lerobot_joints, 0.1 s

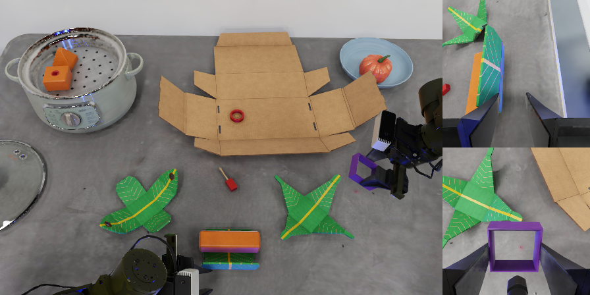R joints -9 100 80 -63 -25 -75, 357 -283 101, 14 40 -90, 94 -35 -1, 53. L joints -58 69 22 7 2 42, 164 26 61, 35 -67 -65, -89 -1 -46, 27. Camera 1 9 689, 57 -1 -82, -1 -100 1
{"right_j1.pos": -9.1, "right_j2.pos": 100.1, "right_j3.pos": 80.4, "right_j4.pos": -62.6, "right_j5.pos": -24.9, "right_j6.pos": -74.8, "right_grip.pos": 60, "left_j1.pos": -57.9, "left_j2.pos": 68.8, "left_j3.pos": 22.4, "left_j4.pos": 6.7, "left_j5.pos": 2.0, "left_j6.pos": 41.8, "left_grip.pos": 30}

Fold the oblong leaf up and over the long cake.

{"right_j1.pos": -10.0, "right_j2.pos": 97.6, "right_j3.pos": 78.1, "right_j4.pos": -61.1, "right_j5.pos": -32.9, "right_j6.pos": -75.3, "right_grip.pos": 13, "left_j1.pos": -53.1, "left_j2.pos": 72.4, "left_j3.pos": 23.8, "left_j4.pos": 10.7, "left_j5.pos": 4.7, "left_j6.pos": 47.7, "left_grip.pos": 34}
